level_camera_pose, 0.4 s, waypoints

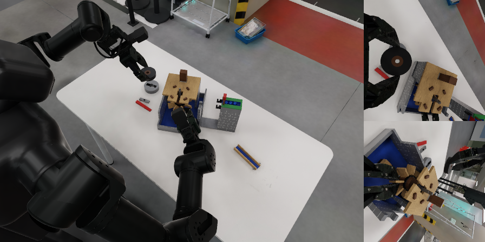R 1 903 670, -15 39 91, 89 -34 30, 6. L -156 833 822, 49 87 9, 18 0 -98, 74. Camera 976, -1 83 56, 100 1 0
R500726417485539591589466530006 L461708455549587509518500402074

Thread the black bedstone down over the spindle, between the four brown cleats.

R500726417485539591589466530000 L468702447548587508516500401033
